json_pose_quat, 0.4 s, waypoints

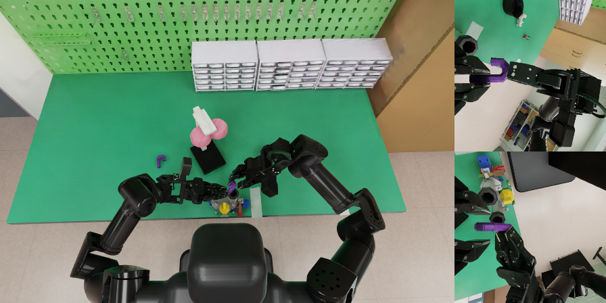R 381 -34 295, -21 69 -70, 23 73 65, 39. L 349 11 278, 3 -96 -26, -86 -16 48, 13. Camera 28 -7 1248, 45 0 -89, 0 -100 0
{"right": {"position": [0.381, -0.034, 0.295], "rotation": [0.142, -0.070, -0.919, -0.362], "gripper": 0.039}, "left": {"position": [0.349, 0.011, 0.278], "rotation": [0.521, 0.694, -0.388, 0.311], "gripper": 0.013}}

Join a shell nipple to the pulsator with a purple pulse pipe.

{"right": {"position": [0.380, -0.033, 0.293], "rotation": [0.145, -0.068, -0.918, -0.362], "gripper": 0.001}, "left": {"gripper": 0.000}}
